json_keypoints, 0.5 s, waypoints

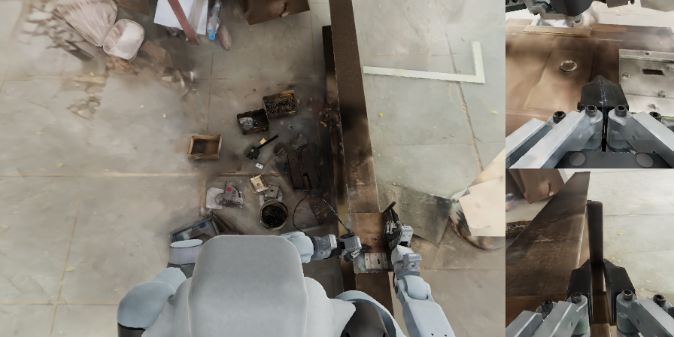R 413 -488 34, 98 2 -21, 2 -100 0, 11. L 282 -407 9, 12 -90 -42, -99 -13 0, 0. Camera -41 -15 1315, 43 2 -90, 1 -100 -1
{"right": {"points": [295.3, -490.2, 59.6, 412.2, -471.9, 34.3, 413.0, -503.3, 34.4]}, "left": {"points": [267.4, -298.7, 59.1, 271.9, -408.0, 8.8, 291.7, -405.4, 8.9]}}

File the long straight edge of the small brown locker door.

{"right": {"points": [257.5, -526.0, 56.9, 374.5, -514.7, 30.8, 374.8, -534.7, 30.9]}, "left": {"points": [268.6, -294.1, 52.1, 273.5, -402.4, -0.3, 293.3, -399.7, -0.2]}}
